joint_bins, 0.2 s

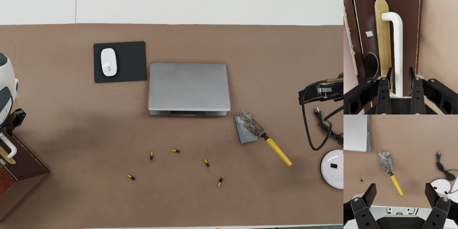R joints -2 1 3 -95 0 93 -1, 553 -385 311, -6 -1 -100, 7 -100 1, 88. L joints -4 12 0 -107 26 90 -53, 480 531 144, -45 43 -78, 55 -55 -63, 34. Camera 451 4 866, 12 -2 -99, -2 -100 2

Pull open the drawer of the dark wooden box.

128 128 128 128 128 128 128 255 128 128 128 128 128 128 128 99
